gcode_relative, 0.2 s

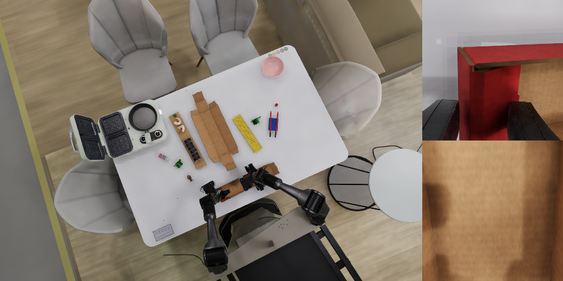R 304 -73 14, -2 7 -100, 100 2 -2, 80. L 301 138 37, -3 -32 -95, 0 -95 32, 27. Camera 401 135 1497, 13 -5 -99, -42 -91 -1

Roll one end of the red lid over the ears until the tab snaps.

T1 G91 G1 X-1.0 Y1.4 Z0.1 A-0.5 B0.3 C1.0 S78.8
T2 G91 G1 X0.4 Y-0.9 Z-2.1 A5.0 B-0.2 C-0.1 S23.9
